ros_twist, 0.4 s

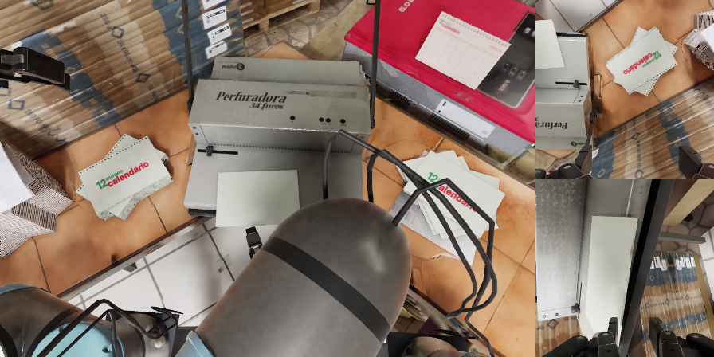R 249 71 61, 80 33 -50, -46 -19 -87, 36. L 372 371 421, 45 3 -89, -3 100 2, 87. Camera 76 -3 768, 42 7 -91, 7 -100 -4

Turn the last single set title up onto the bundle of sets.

right_twist: {linear: {x: 0.017, y: 0.007, z: 0.000}, angular: {x: 0.00, y: 0.00, z: 0.00}}
right_gripper: {position: 0.036}
left_twist: {linear: {x: 0.000, y: 0.000, z: 0.000}, angular: {x: 0.00, y: 0.00, z: 0.00}}
left_gripper: {position: 0.087}
